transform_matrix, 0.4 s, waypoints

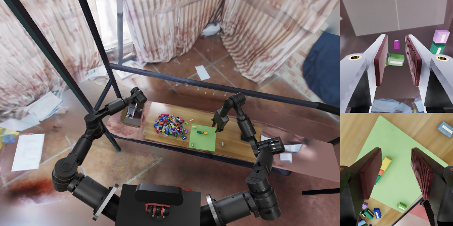R 513 -316 113, 1 0 -100, -87 -50 -1, 37. L 591 316 26, -2 21 -98, -99 14 5, 23. Camera -89 -27 1435, 46 3 -89, 10 -99 2
right matrix: 0.501 -0.865 0.008 0.513 -0.866 -0.501 -0.004 -0.316 0.007 -0.005 -1.000 0.113; gripper: 0.037
left matrix: -0.143 -0.990 -0.017 0.591 -0.969 0.136 0.206 0.316 -0.202 0.045 -0.978 0.026; gripper: 0.023

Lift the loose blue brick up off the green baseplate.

right matrix: 0.501 -0.865 0.008 0.513 -0.865 -0.501 -0.003 -0.316 0.007 -0.005 -1.000 0.113; gripper: 0.039
left matrix: -0.145 -0.989 -0.013 0.590 -0.969 0.140 0.203 0.298 -0.199 0.042 -0.979 0.138; gripper: 0.025
